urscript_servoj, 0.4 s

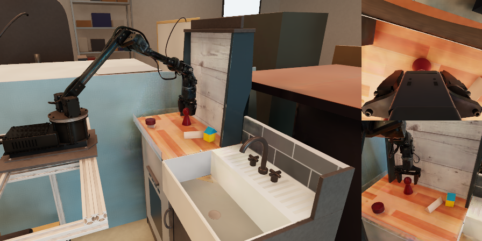R joints 23 49 -26 1 65 3, 413 173 57, 1 0 -100, 32 -95 0, 56. Camera 65 -680 362, 33 88 -35, 94 -35 0
servoj([0.4001, 0.8540, -0.4499, 0.0201, 1.1389, 0.0600])
rq_move(0)

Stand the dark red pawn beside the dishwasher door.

servoj([0.3996, 0.8592, -0.4497, 0.0213, 1.1381, 0.0601])
rq_move(255)
